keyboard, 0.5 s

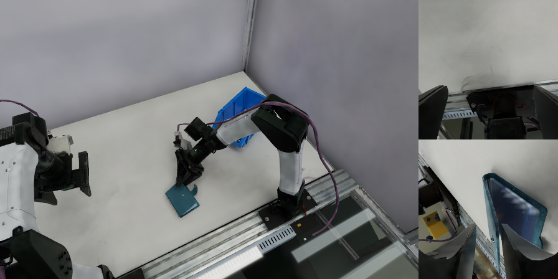R -102 763 405, -70 60 -40, 53 80 27, 26. L -381 615 290, -3 99 16, 96 -1 27, 87. Camera 815, 0 79 62, 100 0 0

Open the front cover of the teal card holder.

R> a40 r11 s25 x1
